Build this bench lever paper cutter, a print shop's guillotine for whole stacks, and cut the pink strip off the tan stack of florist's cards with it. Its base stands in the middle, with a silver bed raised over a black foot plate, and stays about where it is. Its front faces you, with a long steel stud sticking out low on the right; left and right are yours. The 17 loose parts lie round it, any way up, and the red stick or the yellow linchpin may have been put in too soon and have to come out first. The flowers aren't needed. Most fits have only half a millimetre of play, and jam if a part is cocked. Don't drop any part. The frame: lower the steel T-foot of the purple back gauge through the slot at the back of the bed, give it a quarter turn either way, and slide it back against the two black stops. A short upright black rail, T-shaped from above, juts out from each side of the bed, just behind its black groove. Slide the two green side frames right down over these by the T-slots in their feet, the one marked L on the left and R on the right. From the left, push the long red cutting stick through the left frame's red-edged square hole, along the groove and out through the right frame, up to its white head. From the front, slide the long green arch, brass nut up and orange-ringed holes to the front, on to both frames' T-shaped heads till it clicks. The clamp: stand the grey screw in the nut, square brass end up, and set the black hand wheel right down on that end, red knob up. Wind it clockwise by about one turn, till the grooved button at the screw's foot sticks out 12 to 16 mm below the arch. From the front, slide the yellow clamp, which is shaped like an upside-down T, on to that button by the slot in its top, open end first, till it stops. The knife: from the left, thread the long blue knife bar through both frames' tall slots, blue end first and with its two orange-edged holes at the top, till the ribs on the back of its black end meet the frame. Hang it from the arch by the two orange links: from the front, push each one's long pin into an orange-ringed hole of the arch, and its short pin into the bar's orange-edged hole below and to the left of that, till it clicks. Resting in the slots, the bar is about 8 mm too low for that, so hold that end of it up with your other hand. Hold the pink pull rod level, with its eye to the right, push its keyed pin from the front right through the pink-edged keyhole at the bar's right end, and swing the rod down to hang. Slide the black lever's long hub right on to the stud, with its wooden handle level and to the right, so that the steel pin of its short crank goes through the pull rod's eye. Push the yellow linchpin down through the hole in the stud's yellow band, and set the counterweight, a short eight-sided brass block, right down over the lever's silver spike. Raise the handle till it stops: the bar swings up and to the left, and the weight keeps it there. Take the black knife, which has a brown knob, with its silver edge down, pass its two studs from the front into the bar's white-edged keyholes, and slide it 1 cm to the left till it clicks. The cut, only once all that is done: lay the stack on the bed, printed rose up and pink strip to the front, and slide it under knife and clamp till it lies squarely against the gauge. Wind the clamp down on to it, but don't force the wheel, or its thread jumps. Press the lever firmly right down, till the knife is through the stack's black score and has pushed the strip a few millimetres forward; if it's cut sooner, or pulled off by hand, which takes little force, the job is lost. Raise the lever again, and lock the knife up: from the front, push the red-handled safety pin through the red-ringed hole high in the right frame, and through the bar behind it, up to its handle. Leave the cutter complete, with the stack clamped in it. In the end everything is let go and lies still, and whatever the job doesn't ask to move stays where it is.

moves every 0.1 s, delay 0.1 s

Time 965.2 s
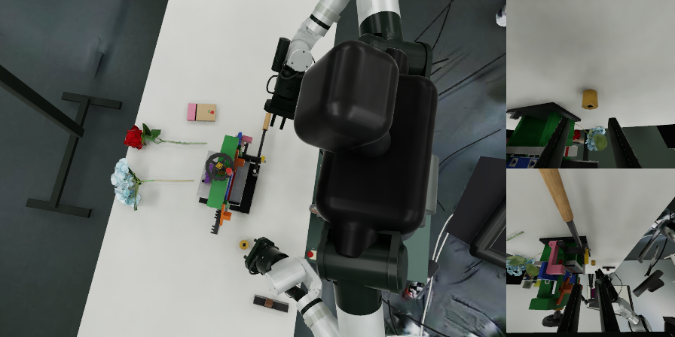C577 R521769346477572435595502469021e570679417 L498796245458587527447500415052e558707185

hold
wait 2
L496505501500503500500
L493509503499507500500
L488515505499509500500
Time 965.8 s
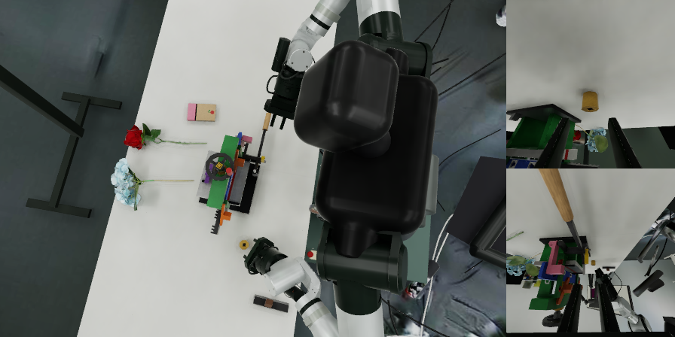C577 R521769346477572435595502469021e570679417 L498798245458587528445500416052e557708186

L486520507500510500500e485513509
L488520506500506501500e495516513
L490517506
L493512505
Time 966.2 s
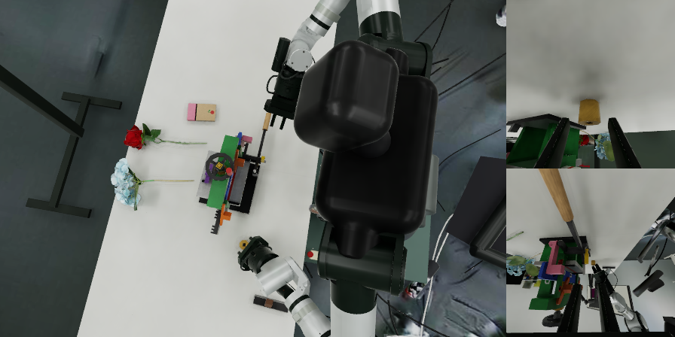C577 R521769346477572435595502469021e570679417 L493806248461587532437500422052e551712189

L496508504
L498504502e504506506
L500501502e505504504
L500500500500499499460
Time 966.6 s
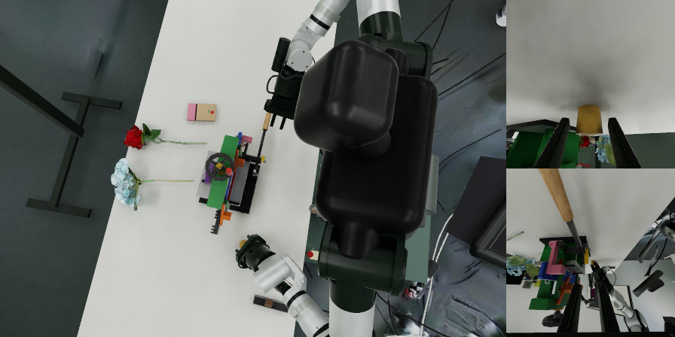C577 R521769346477572435595502469021e570679417 L492808249461586532437500423052e551715191

L500500499499500499460
L500500500500500500461
L500500500500500500467
L500500500500500500467
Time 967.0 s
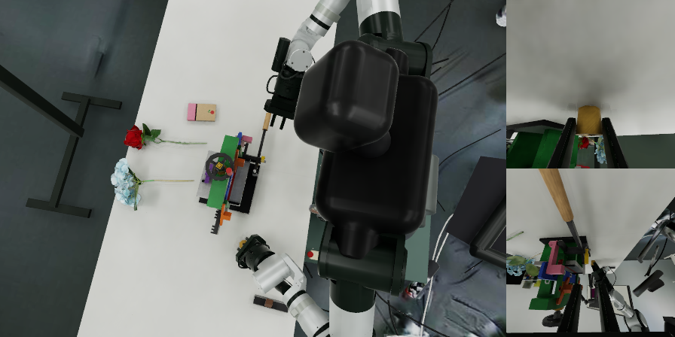C577 R521769346477572435595502469021e570679417 L492809249461587531437500422034e551715191

L500500500500500500467
L500492500
L500484500
L501475498
L503469497e512486489
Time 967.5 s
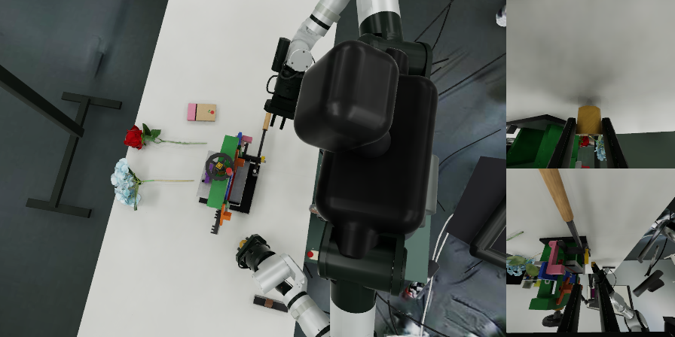C577 R521769346477572435595502469021e570679417 L492804249461587531437500422034e552714190

L503474497e513490493
L501482498
L500491498
L500496499
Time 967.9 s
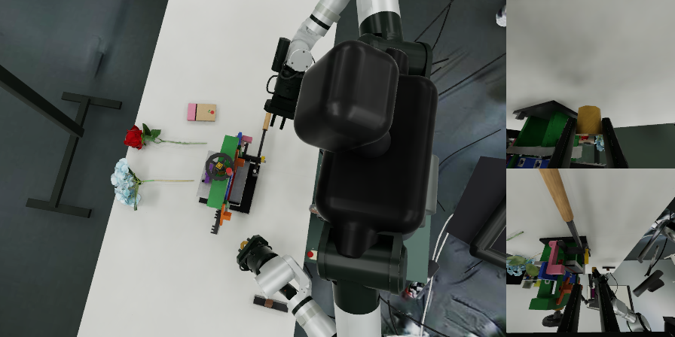C577 R521769346477572435595502469021e570679417 L493796248461587531437500422034e555710187

hold
hold
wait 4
L501500502501499500490e501501500
L504500508506496497490e501501501
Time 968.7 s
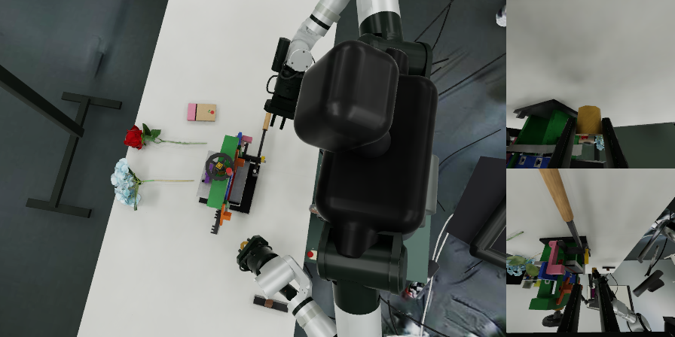C577 R521769346477572435595502469021e570679417 L493795248461587531438500422034e555709186

L508499516512491494490e502501501
L512498523517486490490e502502501
L515496529522482487490e503502502
L515492532526478484490e503502502
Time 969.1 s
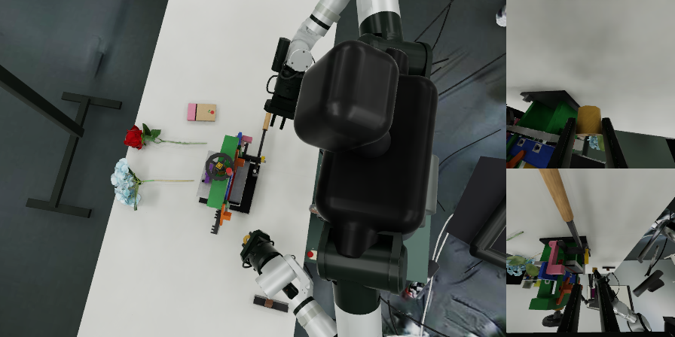C577 R521769346477572435595502469021e570679417 L496794255464583542452522415034e556710187

L514489533528475481490e504502502
L511486533530473478490e504503503
L508483532532470476490e504503503
L504481528532468474490e504502502
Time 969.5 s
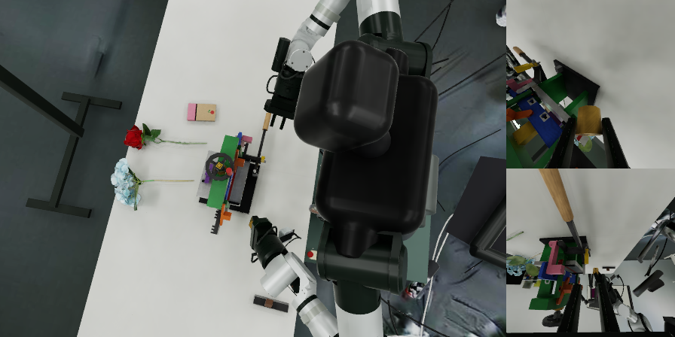C577 R521769346477572435595502469021e570679417 L501788268467571562499566424034e557710187

L501481523532467473490e504502503
L496482517532466472490e505502503
L493485511531467472490e505502503
L491488505529468473490e504502503
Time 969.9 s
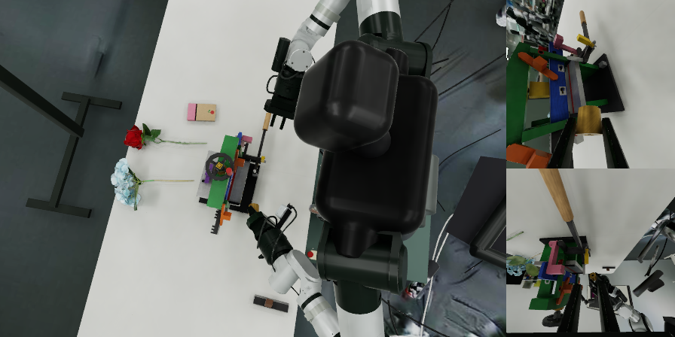C577 R521769346477572435595502469021e570679417 L500780276458553573557579475034e559711188

L490491500527469474490e504502502
L490495496525471475490e504502502
L491498493522474478490e503502502
L492500492518478482490e503501502
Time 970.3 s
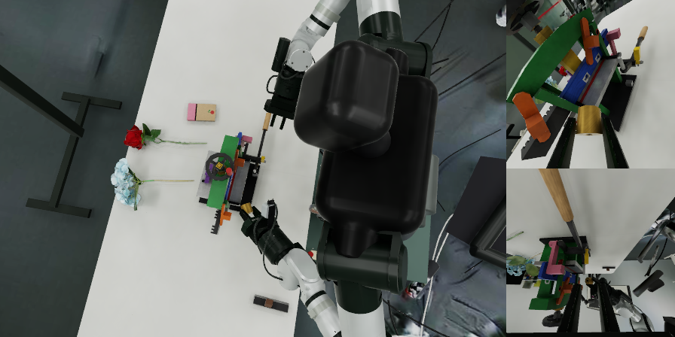C577 R521769346477572435595502469021e570679417 L495777275443544570580550534034e560712189

L495502493515482485490e503502502
L497503494511487489490e502501502
L499503497506492493490e501501501
L500501499502497497490e501501501
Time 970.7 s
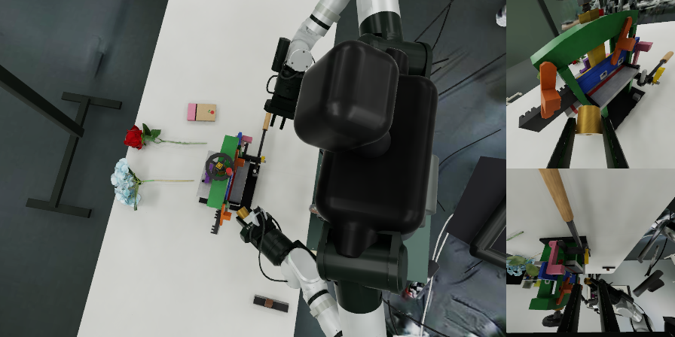C577 R521769346477572435595502469021e570679417 L492777272436543564576525560034e561712189

hold
hold
hold
hold
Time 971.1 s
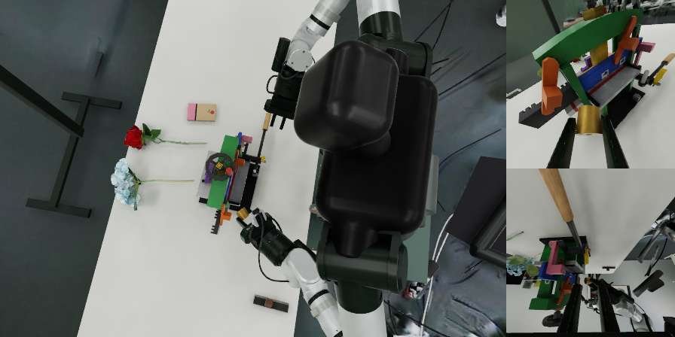C577 R521769346477572435595502469021e570679417 L492778272436543563576523561034e561712190

hold
L500500502503497498490
L500499503506495496490
L500499504511491491490
L500499506515487487490
L500499508517485485490
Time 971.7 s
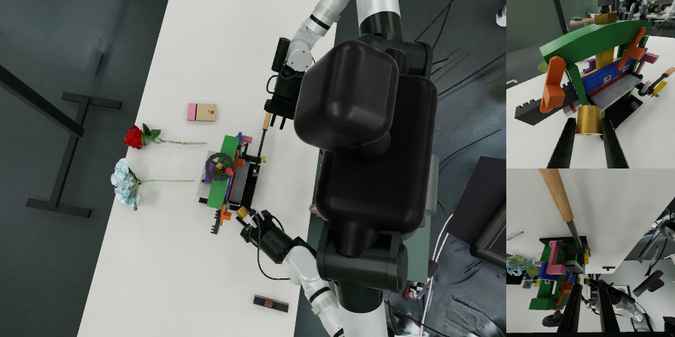C577 R521769346477572435595502469021e570679417 L492777273434542562571508570034e563713191

L500498508519484484490
L500498509519484483490
L499498509519484483490
L500497511519485484490
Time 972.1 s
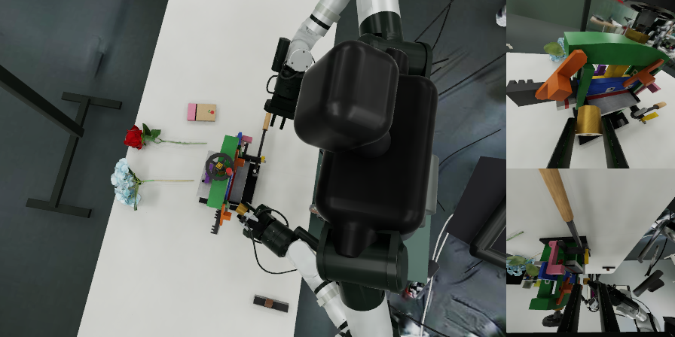C577 R521769346477572435595502469021e570679417 L492777277430542557550472582034e567716196

L500497512520485484490
L501498512520485483490
L501498512519485483490
L501498513519485483490
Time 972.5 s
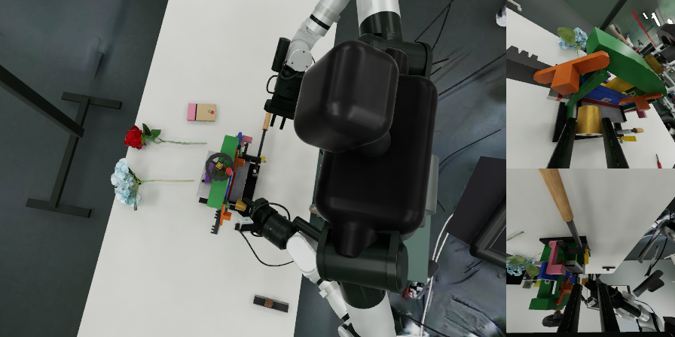C577 R521769346477572435595502469021e570679417 L492776281428544553520440577034e570719200

L501497514520485484490
L501497513519485484490
L501498512519485483490
L501497514519485482490
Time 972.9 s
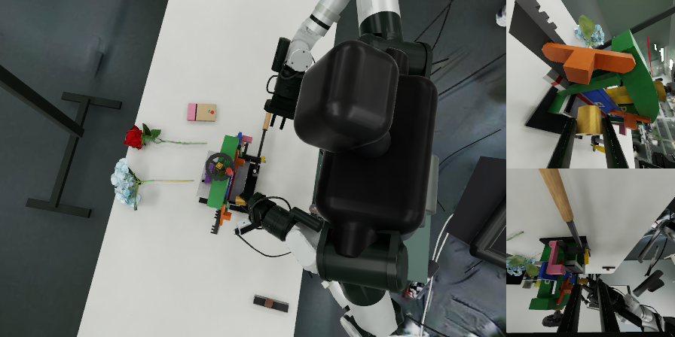C577 R521769346477572435595502469021e570679417 L492775285427548549487420558034e572722205

L500496515519485483490
L501495515519486483490
L501496514519485482490
L500496515518485482490
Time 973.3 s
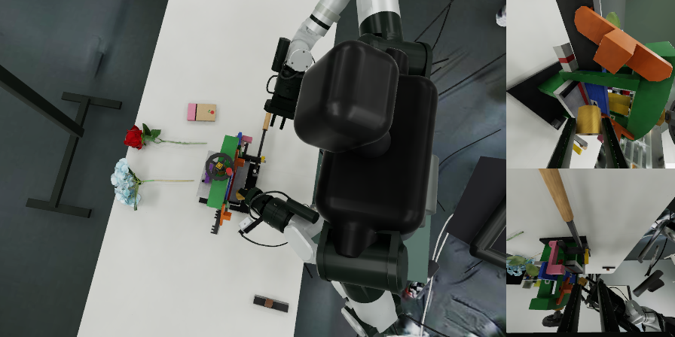C577 R521769346477572435595502469021e570679417 L493774290430554547454416528034e574724211

L500495515518485483490
L500495515518485483490
L501496514517484481490
L502496514517484481490
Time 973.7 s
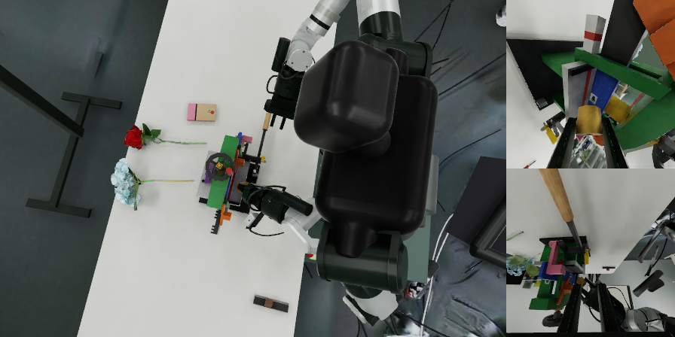C577 R521769346477572435595502469021e570679417 L494773296435560546430429494034e576727218

L502494515517484481490e496507515
L503495514515484480490e492507513
L504494516514486481490
L506494516514485480490
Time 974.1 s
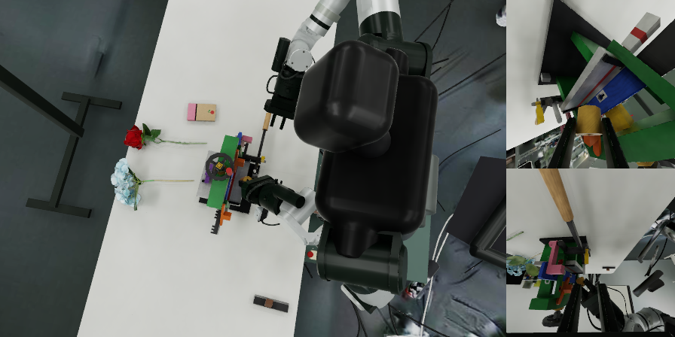C577 R521769346477572435595502469021e570679417 L495772301442568546418456462034e575730226

L506496513513484479490
L508497513512484479490e491506515
L510499512511484479490e487506511
L509499512507489483490
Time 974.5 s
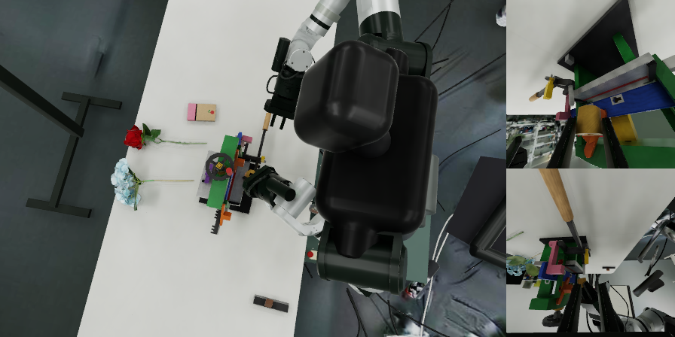C577 R521769346477572435595502469021e570679417 L498771306454576546423491437034e575731235

L509500511506491484490
L506501508504493489490e488505503
L503501505502496493490e486505495
L502500503
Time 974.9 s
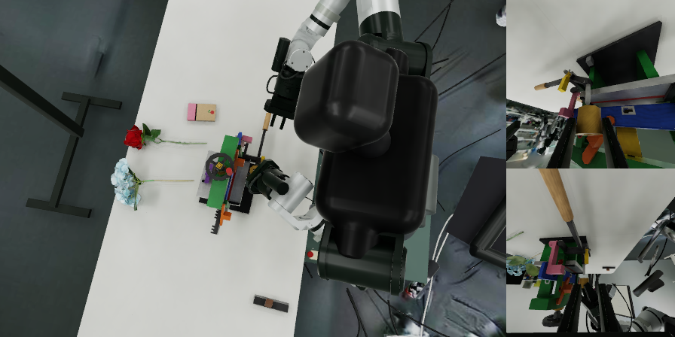C577 R521769346477572435595502469021e570679417 L501771309464581546432511427034e572733238

L501500502
hold
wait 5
L500498501500500502490
L499497501501500503490
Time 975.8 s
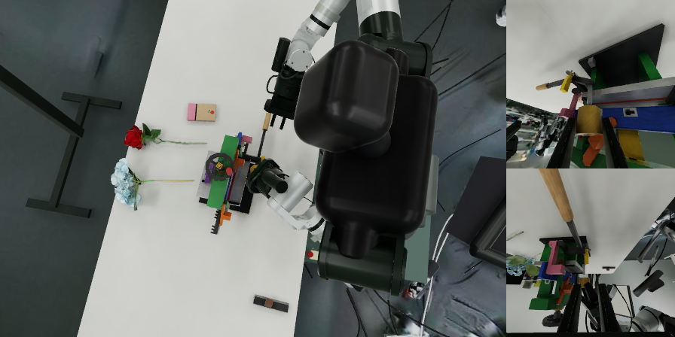C577 R521769346477572435595502469021e570679417 L502771310465581546432512427034e570733237

L500498500501499503490e490502485
L500501499e484503482
L500501501
L500502501
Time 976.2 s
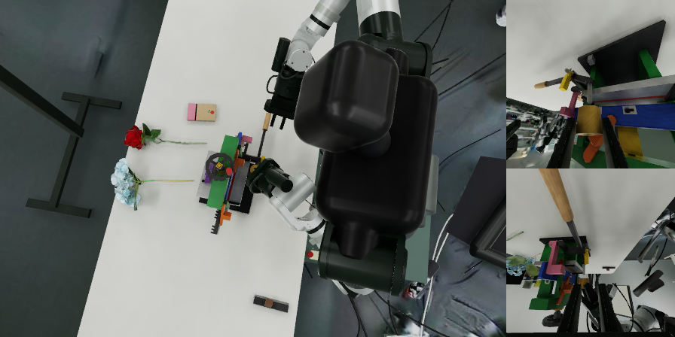C577 R521769346477572435595502469021e570679417 L502771310462580546433511427034e567734233

L500502500e484502488
L499503500e479502484
L499503500
hold
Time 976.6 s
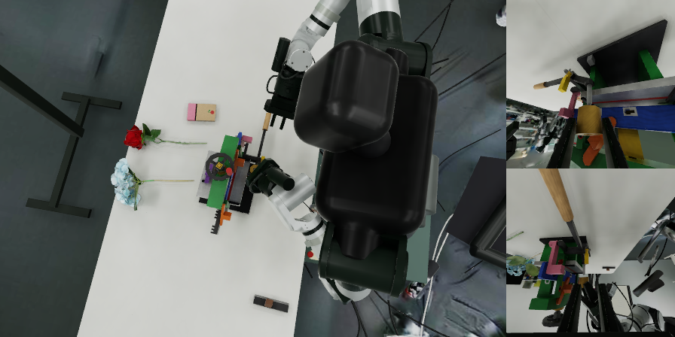C577 R521769346477572435595502469021e570679417 L501772310461580546433510426034e562734229

L500501500e486501491
L500502501e482501489
L500502501
L501503500
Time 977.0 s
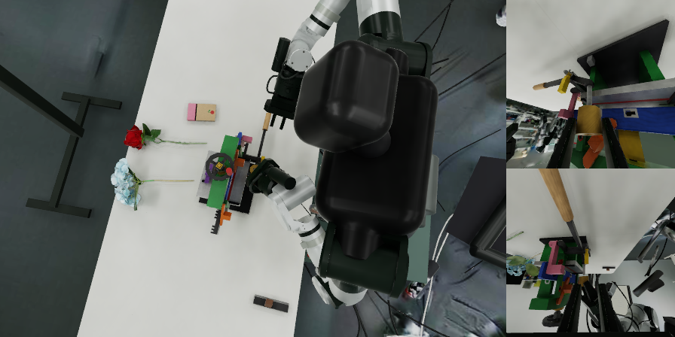C577 R521769346477572435595502469021e570679417 L501773310462580546433510427034e557735226

L500503500
L500503500e488500494
Le486500493
L499501500
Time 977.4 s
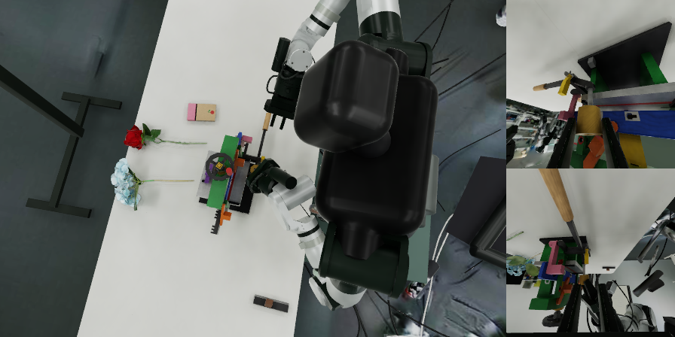C577 R521769346477572435595502469021e570679417 L502774310462580547433511426034e555734225

L500502500
L500503500
L500503500
L500503500e491499496
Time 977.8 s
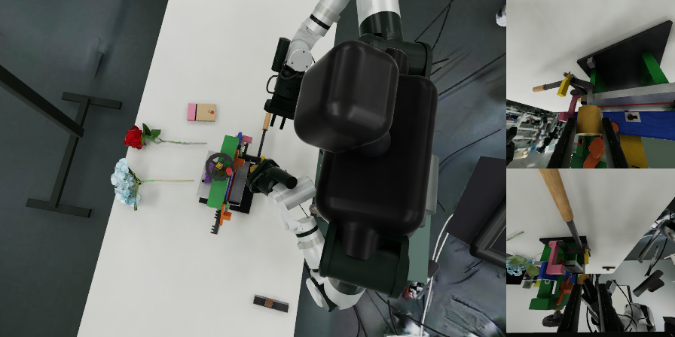C577 R521769346477572435595502469021e570679417 L501775310462580547433510427034e554734224

L500503500e490499496
hold
L501502501
L501502501
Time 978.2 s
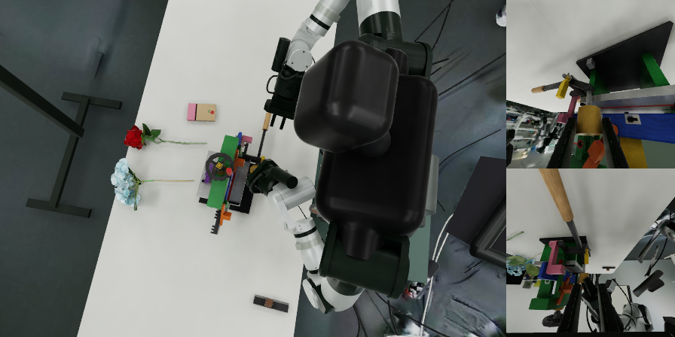C577 R521769346477572435595502469021e570679417 L501776310461580546433510427034e551734223

L501503500
L501503500e494500498
L501503500e493499498
L501503501
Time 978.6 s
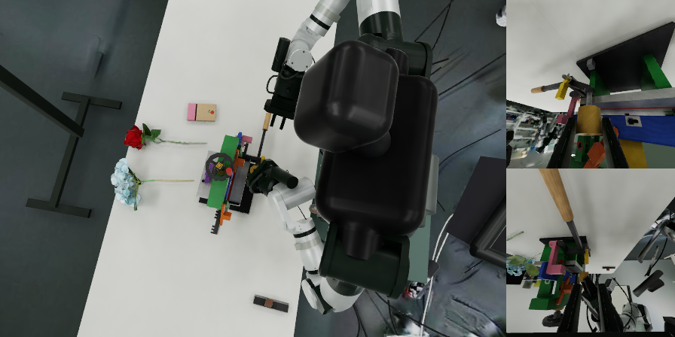C577 R521769346477572435595502469021e570679417 L501776311461580547433510426034e551734222

L501502501
hold
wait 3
L500501501499501498490
L500502501497502495490
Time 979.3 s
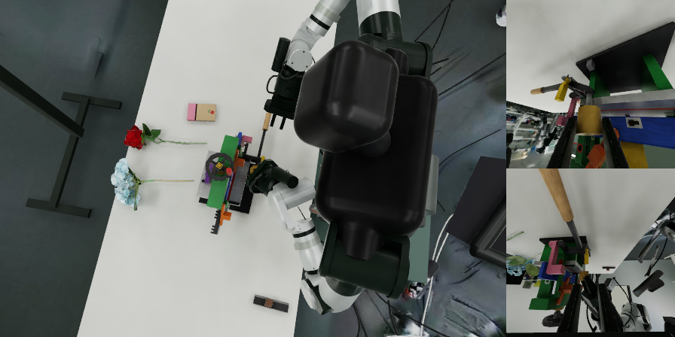C577 R521769346477572435595502469021e570679417 L501777311462580546433510427034e549734222

L500502501498502496490
L500502501
L500502500
L500502500
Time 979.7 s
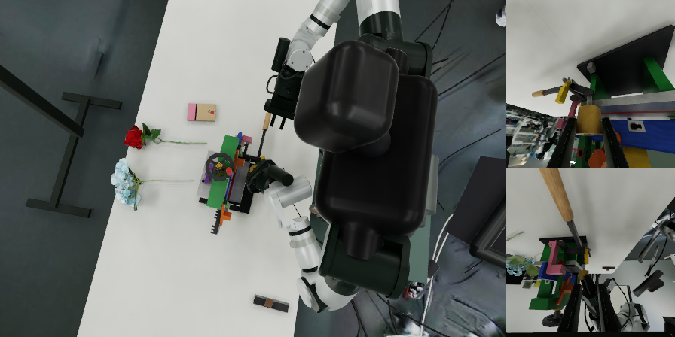C577 R521769346477572435595502469021e570679417 L501778311466582545432511428034e547734223

L500503500
L500503501
L500503500
L501502500e494499497
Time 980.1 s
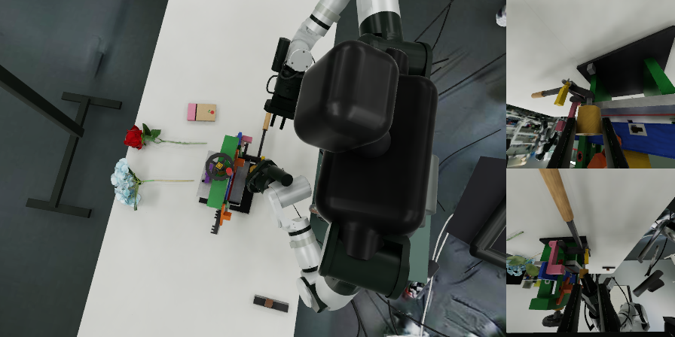C577 R521769346477572435595502469021e570679417 L501779311466582545432511428034e547734223

L500502500e494499497
L500503501
L501503501
L500502500
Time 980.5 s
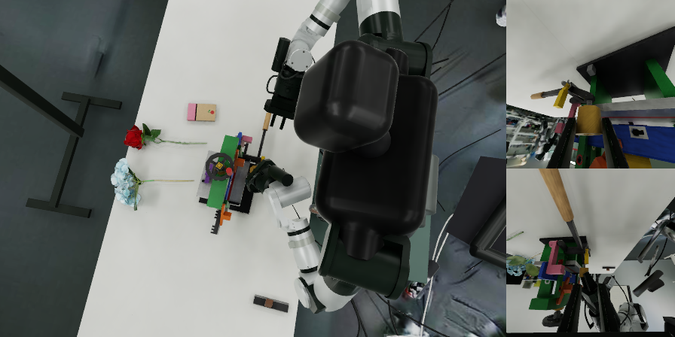C577 R521769346477572435595502469021e570679417 L501780311466582545432511428034e546734223

L500502500
L500502501
L500503501
L500502501
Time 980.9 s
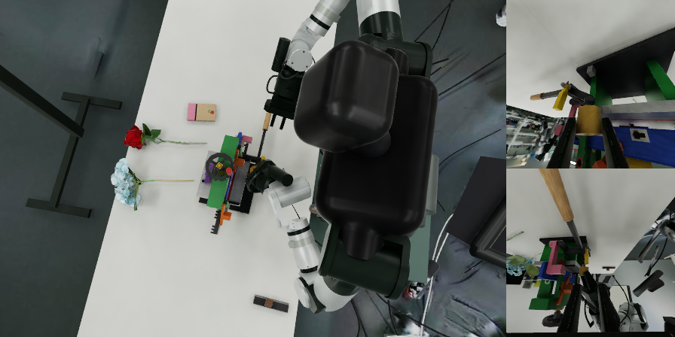C577 R521769346477572435595502469021e570679417 L501781311466582545432511428034e546734223

L500502500
L500502500
L500502500
L500502501
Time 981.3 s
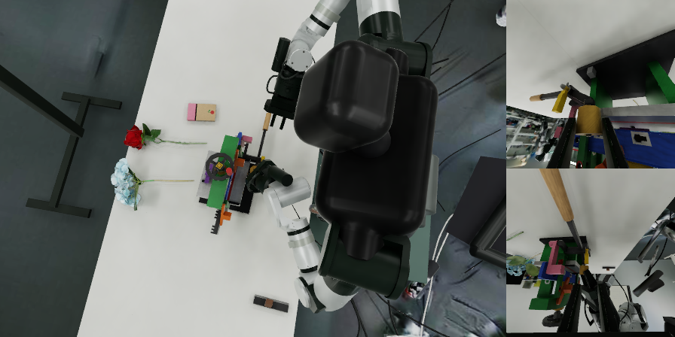C577 R521769346477572435595502469021e570679417 L501782311466582545432511428034e546734223

L500503501
L500502501e496499498
L500502500e495499498
L500502501
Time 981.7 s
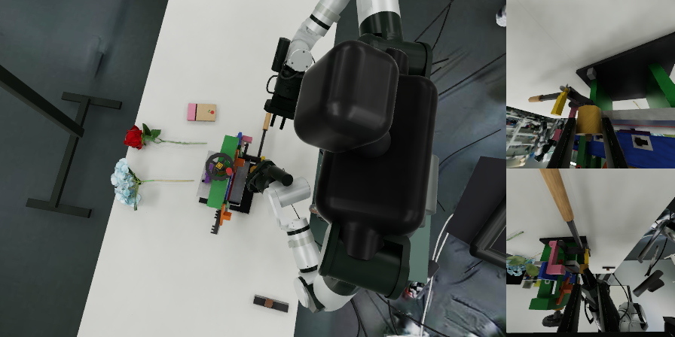C577 R521769346477572435595502469021e570679417 L501783312466583545432511428034e545734223

hold
hold
L500500500
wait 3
L500500500500500500514
L500500500500500500512
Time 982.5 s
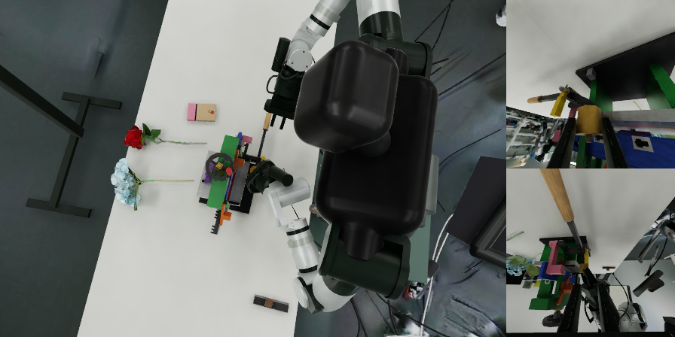C577 R521769346477572435595502469021e570679417 L501784312466582545432511428034e545734222

L500500500500500500510
hold
hold
hold
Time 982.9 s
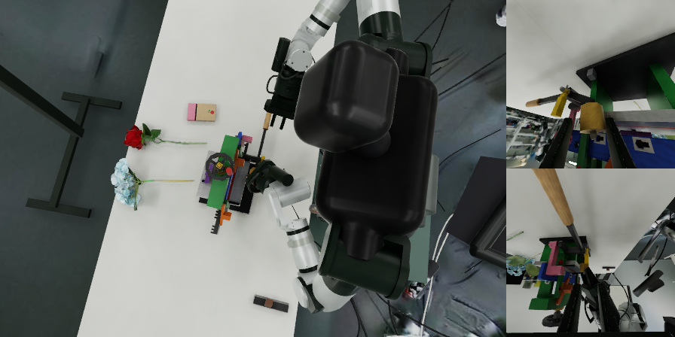C577 R521769346477572435595502469021e570679417 L502784312466582545432511428044e545734222

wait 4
L502494496
L504487493
L508479485499502502500
L510473480498504505500
L506479479496510512500
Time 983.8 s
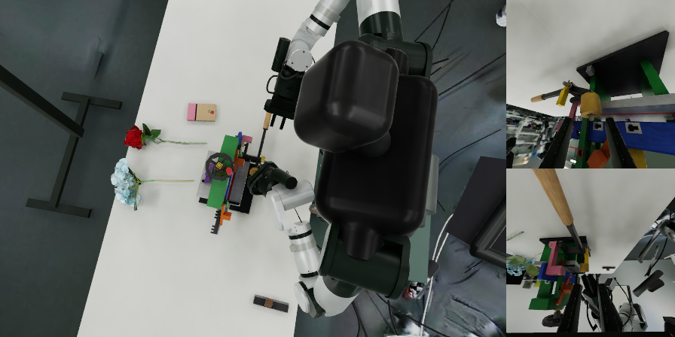C577 R521769346477572435595502469021e570679417 L503777308465582545430509429044e545733218

L501486481495515518500
L498491480494517521500
L498491481493518522500
L498492480493518522500e502481470
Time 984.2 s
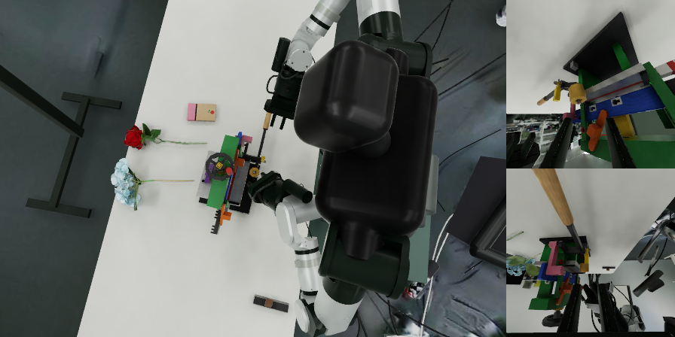C577 R521769346477572435595502469021e570679417 L502770300453574549418484445044e545727206

L498492481493518521500e503479470
L498493479493517521500
L498491480493517522500
L499493479493517522500
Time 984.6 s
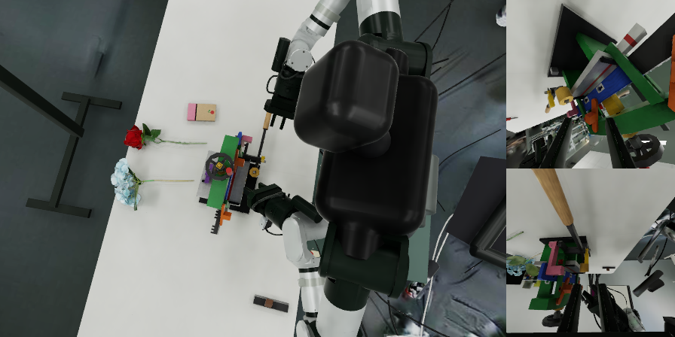C577 R521769346477572435595502469021e570679417 L500766293444561556418452470044e544718195

L498492480493518521500
L497494479492517521500
L496493480493516521500
L497496483494513517500
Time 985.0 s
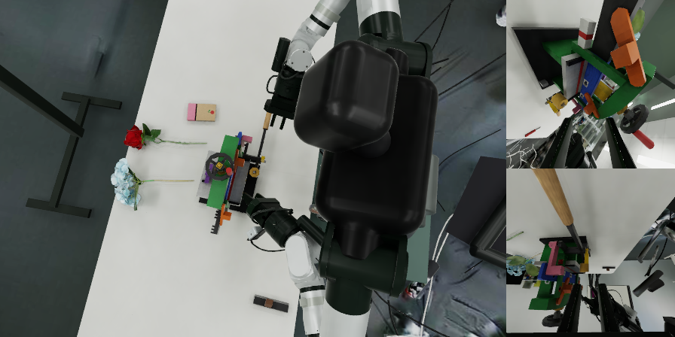C577 R521769346477572435595502469021e570679417 L499761286442547566433426494044e544708185

L497496485495511514500
L498497489496508509500
L499500491497505506500
L500500496499502503500e506498499
